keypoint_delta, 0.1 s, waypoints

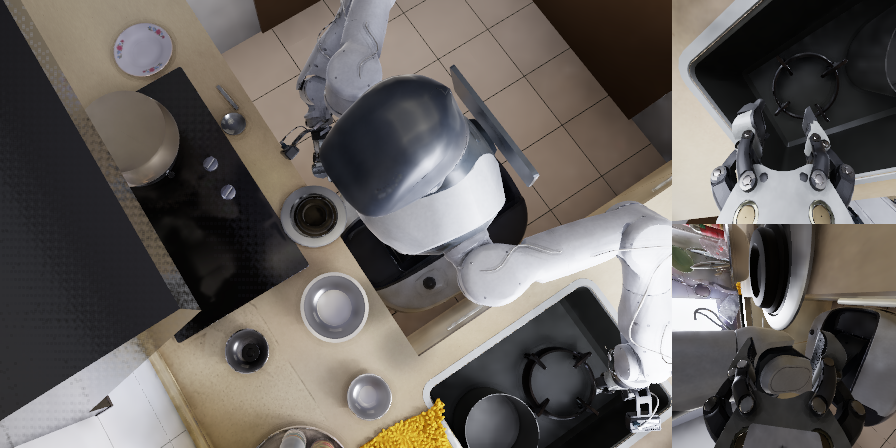R -25 1375 409, 12 42 -90, -31 87 37, 80. L 698 1334 -163, 15 92 -35, -99 12 -11, 49. Camera 1574, 0 98 20, 100 0 0

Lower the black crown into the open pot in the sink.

R501500500497504502499496498 L369515432442501551449520501
